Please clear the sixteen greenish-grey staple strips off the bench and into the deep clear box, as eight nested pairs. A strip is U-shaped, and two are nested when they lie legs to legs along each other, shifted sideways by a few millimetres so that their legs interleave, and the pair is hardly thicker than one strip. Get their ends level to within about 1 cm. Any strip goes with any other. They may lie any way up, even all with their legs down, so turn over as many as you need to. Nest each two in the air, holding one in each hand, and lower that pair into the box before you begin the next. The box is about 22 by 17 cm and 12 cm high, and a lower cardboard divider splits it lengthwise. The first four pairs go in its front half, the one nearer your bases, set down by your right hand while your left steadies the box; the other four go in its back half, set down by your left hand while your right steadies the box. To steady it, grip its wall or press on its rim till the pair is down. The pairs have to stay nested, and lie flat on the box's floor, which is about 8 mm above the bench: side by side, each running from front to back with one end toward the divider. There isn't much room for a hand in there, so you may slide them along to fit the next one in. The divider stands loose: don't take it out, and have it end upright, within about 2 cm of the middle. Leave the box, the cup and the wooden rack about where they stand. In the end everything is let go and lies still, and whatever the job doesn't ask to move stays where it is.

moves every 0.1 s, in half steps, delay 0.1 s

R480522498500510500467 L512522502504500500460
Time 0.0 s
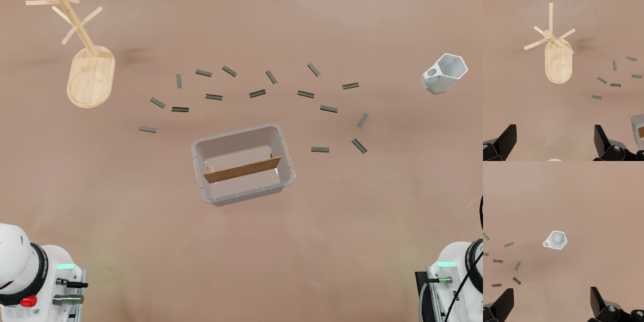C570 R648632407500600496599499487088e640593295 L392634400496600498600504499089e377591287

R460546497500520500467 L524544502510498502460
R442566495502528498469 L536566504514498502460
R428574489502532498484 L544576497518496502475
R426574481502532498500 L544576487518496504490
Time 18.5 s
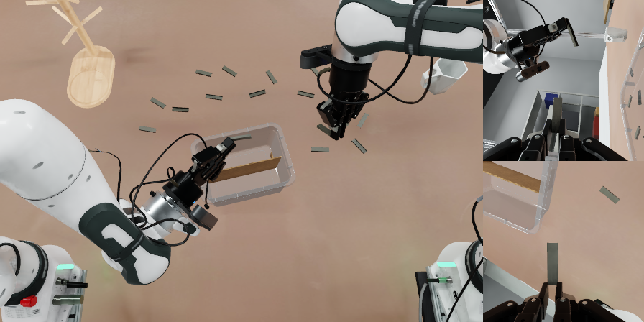C570 R551698335497584446580534549013e625592289 L494704335570485570514599507013e409601293

R477424442487454542490 L567480413548516509490
R477424442487454544490 L565478417548514507490e566538487
R477424440487454544490 L563478419546512505490e566536475
R475422438487454546490 L563476413548512505490
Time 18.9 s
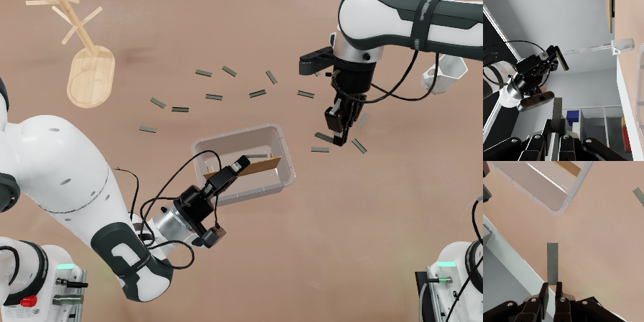C570 R551692329497580441562548562013e625592286 L502701324575475561508595529013e417605292

R473424434487454546490 L565470409550512505490
R471426432487456546490 L561468411550510503490
R469434432487458546490 L559464425548508503490e541520455
R467442436489460544490 L555464437542508501490e535516450
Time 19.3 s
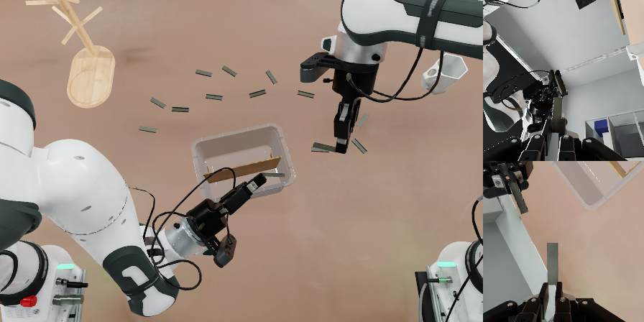C570 R549686322496576436538561570013e625591283 L511697312579465551505586551013e423608286

R471450444489468538490 L549466447536508498490
R469462448492476532490 L541464463526508498490
R471470452492482526490 L532468480520506496490
R471476454494486522490 L526470492514506496490e502498472
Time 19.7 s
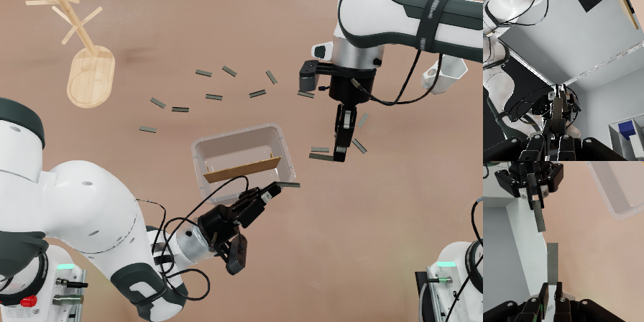C570 R547683317496574433521567572013e625591282 L518693307580459544504577564013e426609279

R473480456494488520490 L524472496512506498490e500496466
R473482460496490518490 L522476490510506498490
R473482464496490518490 L520478484506508498490
R472482466496492518490 L518478490502506498490
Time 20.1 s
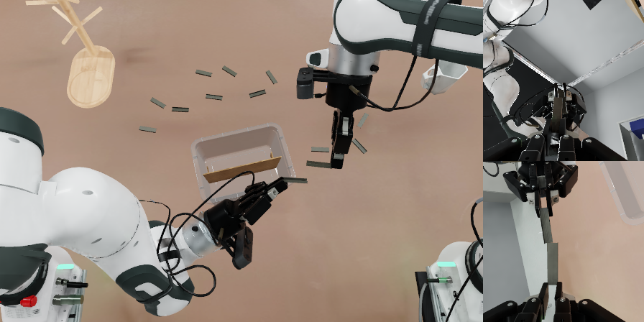C570 R545684313496573431516568571013e625591282 L521690308580456541505572569013e427609276

R472484466496492518490 L516478496502504500490e490488474
R472484468496494518490 L514478496e488488468
R474482474498494518490 L510480492
R476480478498496516490 L504482488
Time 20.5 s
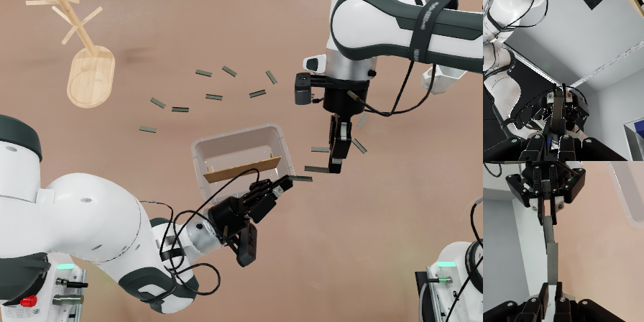C570 R544685311496572431513569571013e625591281 L523689309580455539505570571013e427609273

R478478480498496516490 L498488490
R478476480498496516490 L496490496
R478476480498496514490 L494490498
R484480484500496512490 L494490498
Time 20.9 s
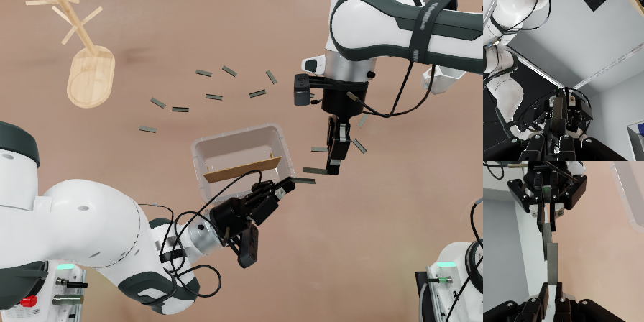C570 R543684310495571430510570571013e625591281 L524688307581455538505569572013e427608271

R492484488500498506490 L496490498
R498490492 L494492496
R502496496 L494496496
R504500498 L492500496
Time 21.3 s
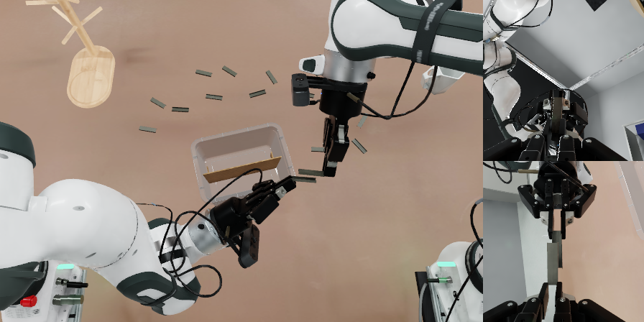C570 R541682309493571430507570571013e625591279 L524687308580455538506571570013e426608271

R504500498 L494502498
L496502498
hold
hold
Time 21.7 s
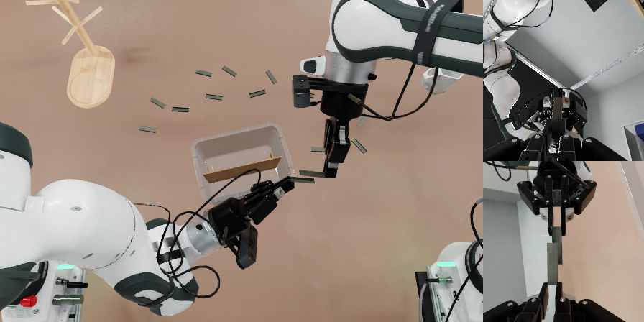C570 R541682308493571430507570571013e625591279 L523687307581455538506571570013e425607271

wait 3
R496506498494498504490
R494512492488498506490
R494518490486496508490
R492520490488498506490
R488520494490498504490
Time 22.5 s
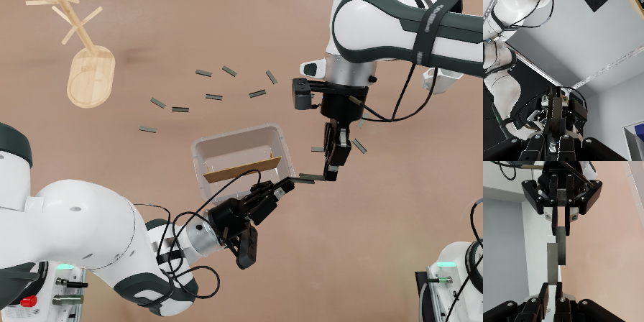C570 R541682306492569428505572569013e625591279 L524687307581455538506571570013e425607271

R484516500492500502490
R480514504
R478514506
R476514508
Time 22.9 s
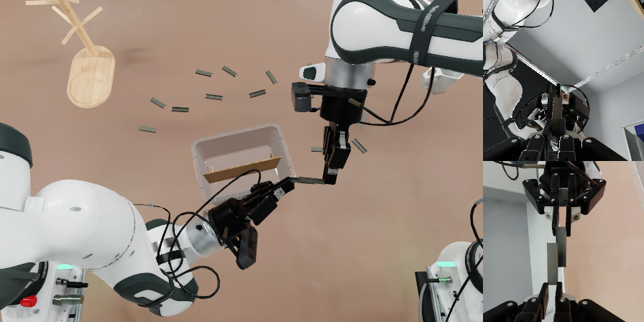C570 R541683305492567426504574567013e625591280 L524687307581455538506571570013e425607271

R476514508
R476514508
R476512508
R476510508
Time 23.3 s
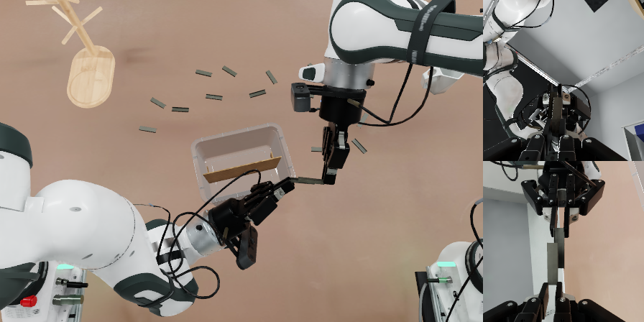C570 R541684305491566426504575566013e625591281 L524687307581455538506571570013e425607271

R476510508
R478508508
R480508506
R486506504
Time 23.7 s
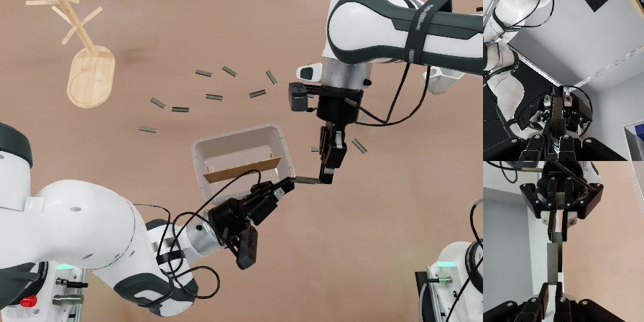C570 R539685306491566426504575566013e624591283 L523687307581455538507571570013e425607271

R494504502
hold
R504500502
R506500500
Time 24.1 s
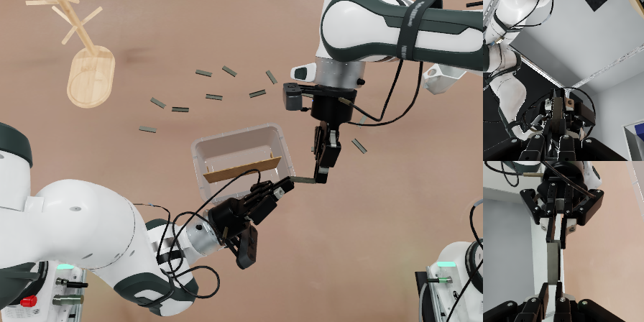C570 R537685306491565424502576565013e623592286 L523687307581455538506571570013e425607271

R506500500
R506500500
R506500500
R506500500
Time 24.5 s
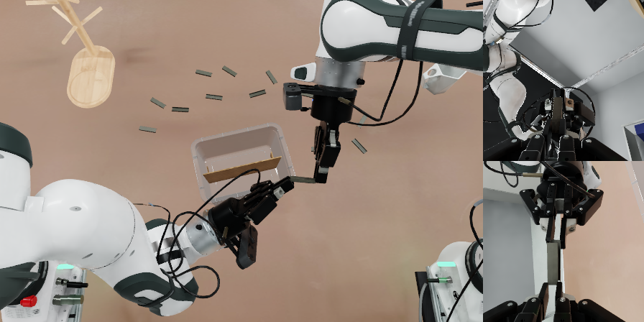C570 R537685306491565424503576565013e623592286 L523687307581455538506571570013e425607271

R506500500
R506500498
R506500498
R506500498
R506500500
R506500500
R506500500
R504500500
R504500498
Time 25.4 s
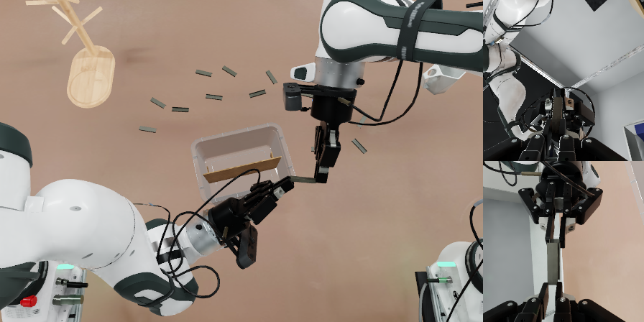C570 R537685307492566425503575566013e623592285 L523686307580455539506571570013e425607271

R504500498
hold
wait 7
R500500500500500502518
R500500502500500502518
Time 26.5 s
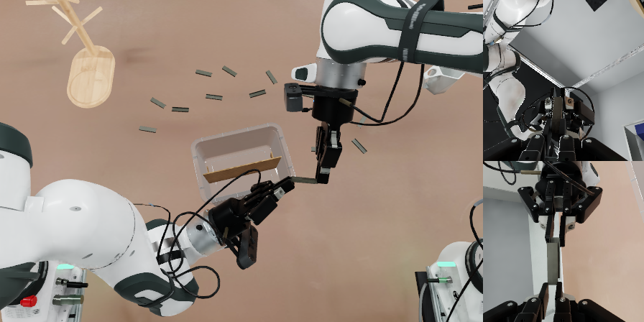C570 R538685306492566425504575566013e624592285 L524686307581455538506571570013e425607271

R500500502500500502519
R498500502500500502510
R496498504
R496496502
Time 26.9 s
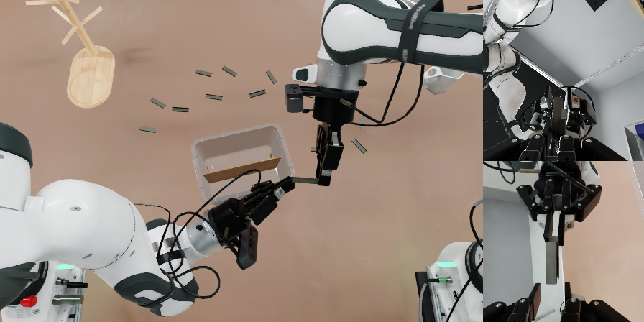C570 R538686306492566425504575566031e624592285 L524686307580455538506571570013e425607271

R496496502
R496496502
R496498502
R496498502
R496498502
R482500502
R472500502500500500500
R464500500
R466502498
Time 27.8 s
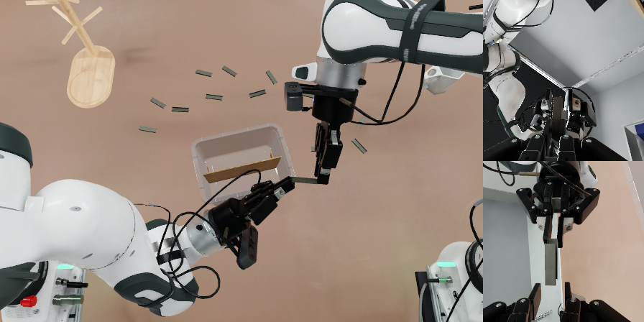C570 R538685307491567426503574567031e624591284 L524686307580455538506571570013e425607271

R464504496
R464506496496500494500
R462506495494500494500
R460508497494502492500
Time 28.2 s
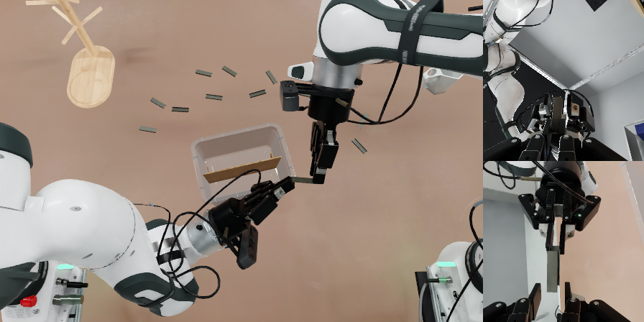C570 R535685307491568428502573568031e623592284 L524686307580455538506571570013e425607271

R458508497494502492500
R462510499494502492500
R468510500494500492500
R474510500494500494500
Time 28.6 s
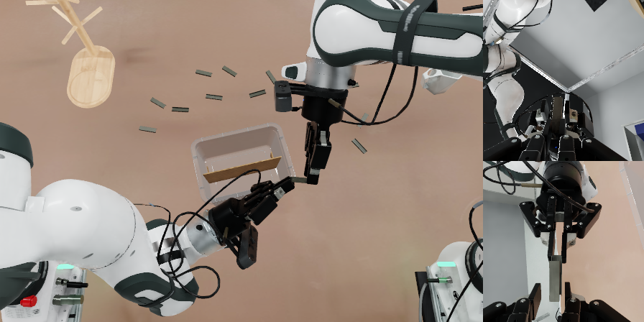C570 R532685307491569428503573569031e623592285 L524687307581455538506571570013e425607271

R478510500494500494500
R482510500494500494500
R482510500494500492500
R482510498494500492500
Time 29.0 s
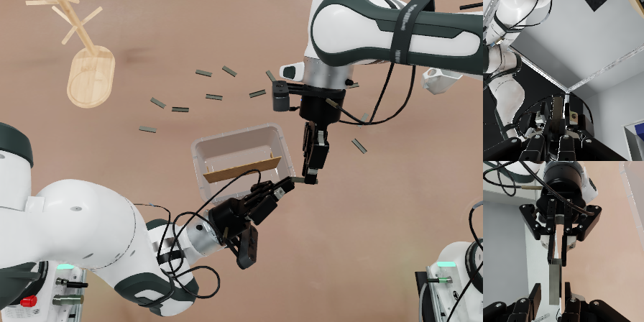C570 R531685307491568428503573568031e622592287 L524687307581455538506571570013e425607271

R484510500494500494468
R490510500496498496468
R496508502498498498470
R498502500498500498484
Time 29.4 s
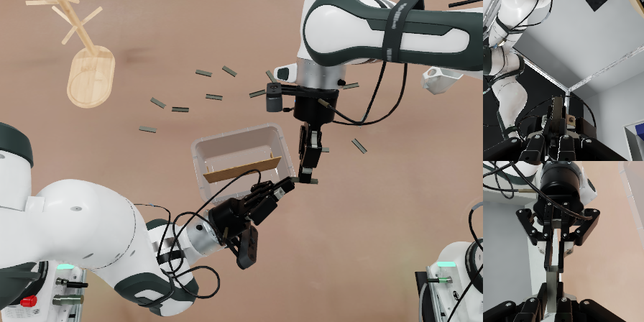C570 R530686307492567426505574567016e621593290 L523687307581455538506571570013e426607271

R500498496500500500484
R500496496500500500484 L502496498
R500496496 L502494498
R500496496 L502494498
R500496496 L502496498
R500496496 L502496498
R500496496 L502496498
R500496496 L502496498
R500498496
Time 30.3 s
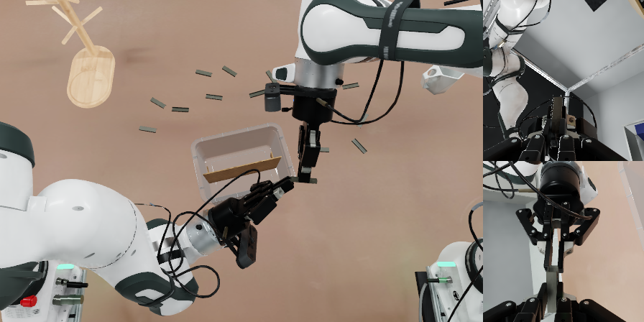C570 R529686307493567426505575566015e620594291 L523687307581455538506571570013e426608271

R500498496
R500498496
R500498496
R500498496
R500498496
L502496500500502500519
L502498500500502500519
L500498500500502500519
L498498502500500500511
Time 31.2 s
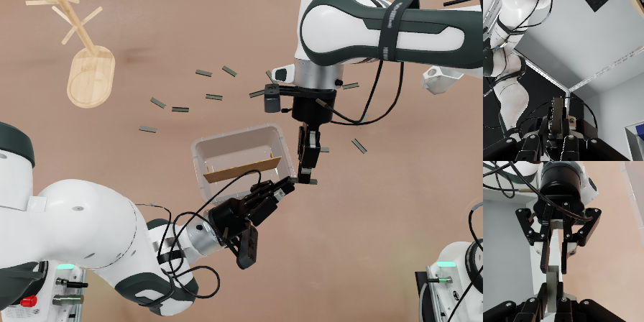C570 R529686306494566426505575566015e620594291 L524687307581455538507571570027e426608271

R502498504 L496502504
R504498508 L494504502
R504498508 L494504502
R504498508 L496504500
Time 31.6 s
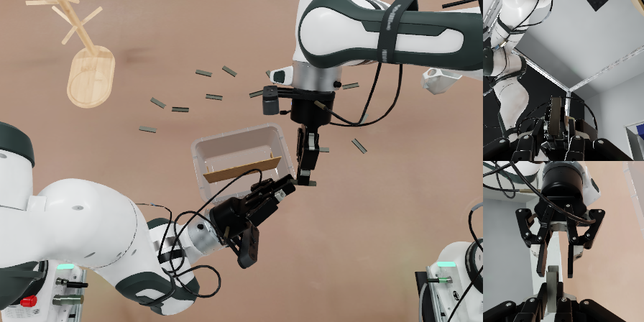C570 R529686306494567426504575566015e620594291 L524686307580454538507571571032e426608271

R504498506 L496504500
R504498504 L496504500
R504498500 L496504500
R504500498 L470506502490500500500
